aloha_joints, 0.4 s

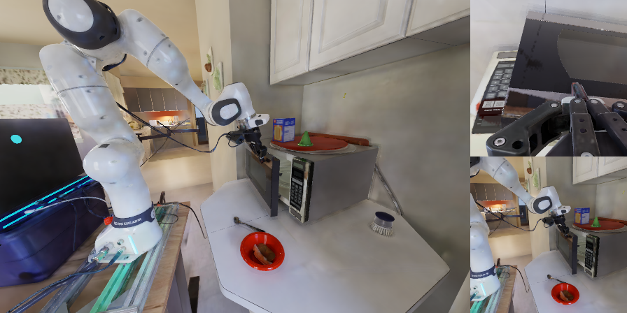R joints 12 -13 2 -146 -1 155 4, 515 124 280, 36 9 -93, -23 97 1, 0. Camera 298 -511 493, 13 95 -28, 99 -15 -4
[0.210, -0.226, 0.027, -2.554, -0.017, 2.712, 0.070, 0.00]

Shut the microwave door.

[0.200, -0.062, -0.021, -2.385, 0.018, 2.705, -0.036, 0.00]
